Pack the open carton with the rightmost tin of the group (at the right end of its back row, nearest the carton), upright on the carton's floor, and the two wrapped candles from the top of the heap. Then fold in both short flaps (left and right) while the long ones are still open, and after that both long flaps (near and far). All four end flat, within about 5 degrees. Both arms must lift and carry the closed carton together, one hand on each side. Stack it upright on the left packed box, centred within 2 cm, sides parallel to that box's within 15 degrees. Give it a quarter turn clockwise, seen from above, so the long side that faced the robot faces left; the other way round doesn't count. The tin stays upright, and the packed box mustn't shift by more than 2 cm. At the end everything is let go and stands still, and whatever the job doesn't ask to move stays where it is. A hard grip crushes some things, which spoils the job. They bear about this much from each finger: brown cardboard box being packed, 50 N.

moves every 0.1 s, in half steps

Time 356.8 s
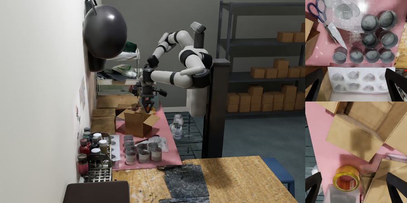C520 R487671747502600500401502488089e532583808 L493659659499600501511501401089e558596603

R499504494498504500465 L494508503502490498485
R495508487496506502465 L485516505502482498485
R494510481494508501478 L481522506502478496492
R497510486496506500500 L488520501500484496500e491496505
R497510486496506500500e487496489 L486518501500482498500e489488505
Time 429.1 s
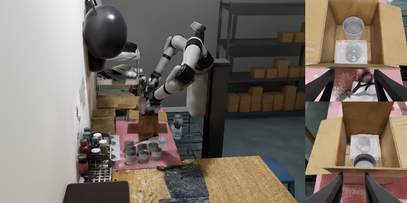C520 R500685747504559419400500495030e542587813 L496685704497572569600499505056e540595615

R495492475510500501500 L491494533
R493496475510500501500 L495498534
R493502475510500503500 L493502531
R494506477510500503500 L493504529
R495504473506500501500 L491504527
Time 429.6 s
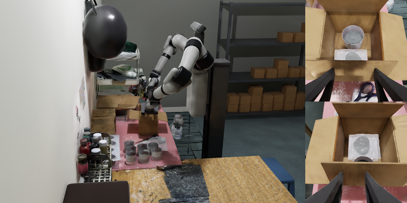C520 R499686742504566425400500495030e542586813 L496686710498571570600499504056e536598617

R495502475506498501500 L492506521
R496500483 L492504515
R495502485 L493506511
R495508489504500502500 L491508509
R497510488 L491508511
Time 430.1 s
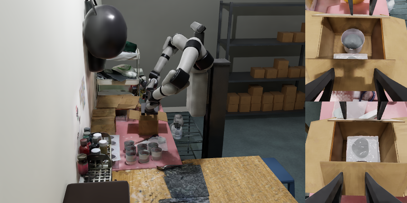C520 R498687738504569427400500495030e540588812 L496688714498571570600499504056e534601619

R499508488 L491508511
R497506488502500500500 L493506511e500520502
R497508490 L493506509e500518502
R497506490502500502500 L497506508
R497506492 L497506508
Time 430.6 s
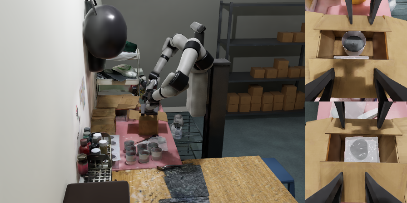C520 R497689736503570428400500495030e539590812 L495690716497571570600499505056e534604620

R498504496 L495504506
R500504496 L496504504
R498508498 L494506503
R498510496 L494508503
R500510496 L494508503
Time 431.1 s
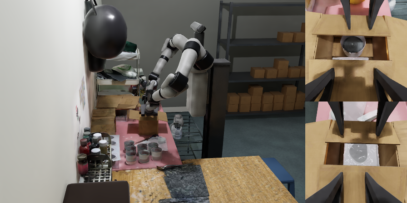C520 R497689734503569428400499494030e538591812 L495691717498571570600499504056e533606621

R500512498 L494508503
R498512500 L494508503
R498512500 L493508505
R498512500 L493508505
R500510500 L494506503
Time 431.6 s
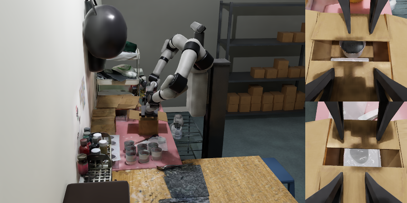C520 R497692733504569428400499494030e537592811 L496693718498571570600499504056e532608622

R500508502 L492502501
R498506504 L490498501
R498504504 L490498501
R498502504 L492498499
R498502504 L492498499
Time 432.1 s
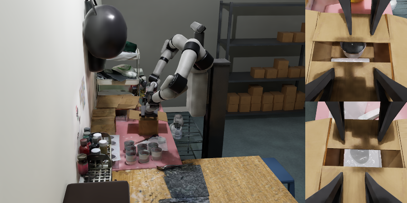C520 R497692733504569428400499494030e537593811 L495693719498571570600499504056e532608622

R498502504 L494500499
L496500500
hold
hold
hold
R500506500502500500470 L500500500500500500460
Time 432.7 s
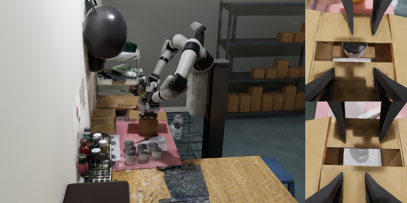C520 R497692734503570429400499495023e537593811 L495693718497571570600500505049e532608622

R500510500502500500470 L500502500500500500460
R500506498500500500484 L500502500500500500460
R500502496 L500502500500500500480
hold
hold
R516466520490500499500 L484470478510502501500
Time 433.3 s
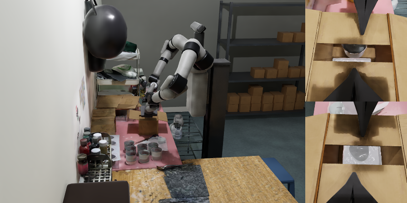C520 R497693734503569428400498494000e537593811 L495693719497570571600500504000e533608622

R532432542480502498500 L468440457520502502500
R533454550484504496500 L467456452516500502500
R529492535490502497500 L475488465508500499500
R522504516488500499500 L488504485506502497500
R526508517490500497500 L487502489506500497500
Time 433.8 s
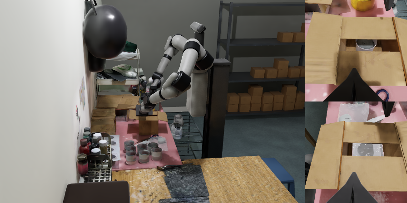C520 R503686742502560420400498496000e543587813 L487687710496563577600501504000e536604618

R524508521492500497500 L483500488508500499500
R522506522490500499500 L483498486508502499500
R524508525490500499500 L486502484506502497500
R524508521492500497500 L487500489506500499500
R519508514494500499500 L485500488508500499500
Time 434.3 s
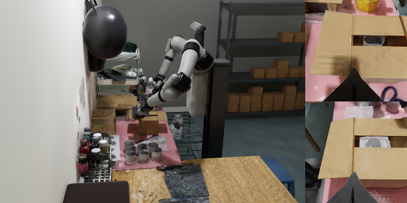C520 R508688746503554416400499496000e543589814 L482687707495560580600501505000e536606618

R519514514494500499500 L483500488508502499500
R521518514492498499500 L479500486508502499500
R521518512490498499500 L481498488508502499500
R519516506490500499500 L481500488508500497500
R521516506492500499500 L481500488508500497500
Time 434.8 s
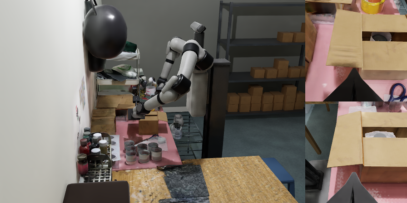C520 R513693751503549413400499496000e543594814 L475687702496555584600500505000e536609618

R519514506492500499500 L483498490508502499500
R510518497494498499500 L486504497508502499500
R505522486 L488512499506502499500
R506524481 L490516503506502499500
R508524483 L488514503508502499500
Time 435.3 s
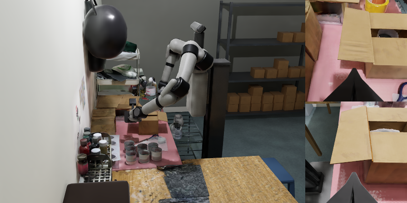C520 R515698750504546411400499496000e542600813 L470690700496550586600500505000e534613620

R505526486 L486514503508502501500
R504526484496500500500 L488514501506502501500
R503520486 L494512503
R506516483 L497514510
R502512478 L500518516
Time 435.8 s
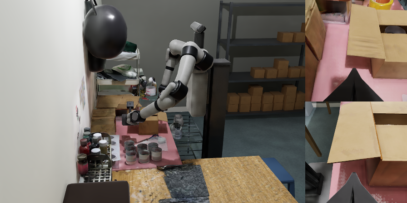C520 R516703747504545411400500496000e541606812 L467694701495548588600500505000e533618623

R501514474 L502524520504502498500e498532516
R503516472 L502524520e500534516
R503516472 L502526518
R500512480 L504520517
R499504488 L502514520
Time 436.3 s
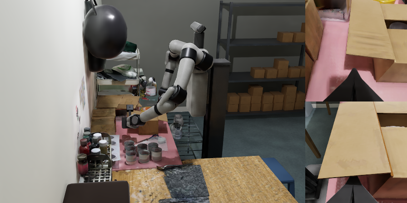C520 R516707741504545411400500496000e540610811 L466700704495547588600499506000e532624627

R501500494 L501512526
R501496494 L503514530
R503496492 L503514530
R501494492 L500512522
R509484495 L499502514
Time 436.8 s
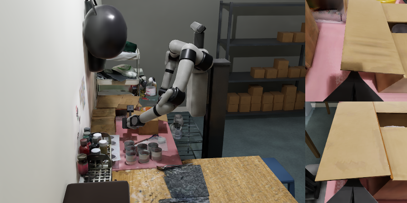C520 R516707741503545411400499496000e540610811 L467703710497546589600500504000e531627631

R514476497 L499498508
R520472500 L501494508
R510480505 L501496506
R514470503 L498480504
R522458502 L494466501
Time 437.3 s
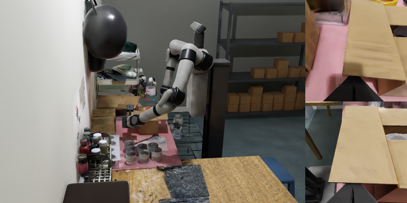C520 R521701740504544410400500496000e542604812 L466701712496546589600500505000e531626630

R516442504504500500500 L496442500
R499436506506500501500 L503438492
R471432505506500503500 L525440491494502499500
R457436504508500503500 L541442492492500499500
R458454500506500501500 L543460494492500499500
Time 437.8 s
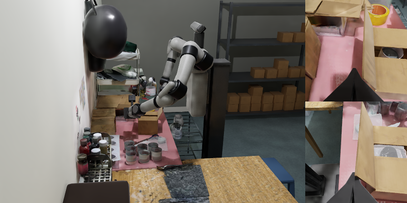C520 R518688741503549413400499496000e545591814 L469687712497548588600500504000e532617623

R466472498504500500500 L533482491492500499500
R472486499 L531494491492500499500
R474484497502498500500 L533494493494500499500
R470484497504500500500 L528492497494500499500e516488486
R471488493506500501500 L528498497492500499500
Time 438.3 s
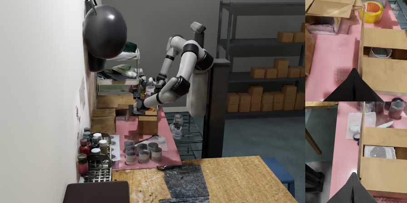C520 R511685742503554416400500496000e544587814 L477683711496553585600501504000e535610619

R471494493506498501500 L532502497490502499500
R468496495508498501500 L532506497490500499500
R468496495508500501500 L534506498490500497500
R473500491508500501500 L528508497490500499500
R473504489508498501500 L528514497488502499500
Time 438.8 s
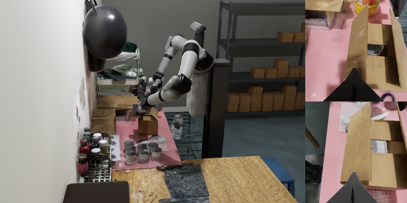C520 R504687743503561421400500497000e543587813 L483685711496560580600500504000e537608617

R475506489508498501500 L530518499488502499500
R477506490506498501500 L528516499490500499500
R481512492504498500500 L524518500494500499500
R483516492504498500500 L522522498494502497500
R484524496506500499500 L522526498492500497500
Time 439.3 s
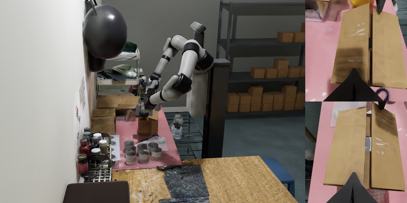C520 R498690741502566425400499497000e541590813 L488689711496566575600501504000e537607618

R490516497 L520522500
R494512497 L516518502
R498512498 L512516503
R502508496 L510512503
R503502494 L508508501
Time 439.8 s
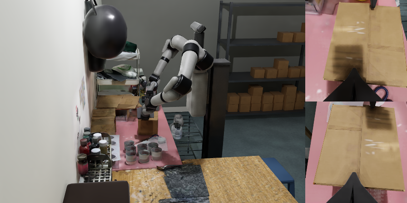C520 R497693741502567426400499497000e539592812 L489693710496568574600500505000e537609618

L508504503
R502498496 L508502501
R490480497502484502500 L516486502502496500500
R480462496504468504500 L524472502502492500500
R471464493503464506500 L530470505504490498500
